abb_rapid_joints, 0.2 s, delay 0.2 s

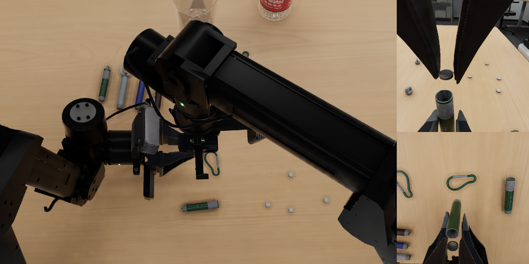R joints 54 125 123 -85 2 142, 264 33 125, 0 2 -100, -100 0 0, 8. L joints -19 111 29 67 69 15, 265 40 72, 1 -100 -10, -100 -1 1, 13. Camera 0 2 864, 35 4 -94, -2 -100 -5
T_ROB_R: MoveAbsJ [53.7,125.3,122.6,-84.5,2.4,142.2], vmax, fine, tool0;
T_ROB_R: g_MoveTo 7.6;
T_ROB_L: MoveAbsJ [-19.0,110.6,29.2,66.9,69.3,14.9], vmax, fine, tool0;
T_ROB_L: g_MoveTo 12.6;

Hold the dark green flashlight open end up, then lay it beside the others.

T_ROB_R: MoveAbsJ [53.9,126.8,124.5,-85.4,2.4,143.1], vmax, fine, tool0;
T_ROB_R: g_MoveTo 0.0;
T_ROB_L: MoveAbsJ [-18.7,110.7,29.1,68.4,70.3,14.4], vmax, fine, tool0;
T_ROB_L: g_MoveTo 0.0;
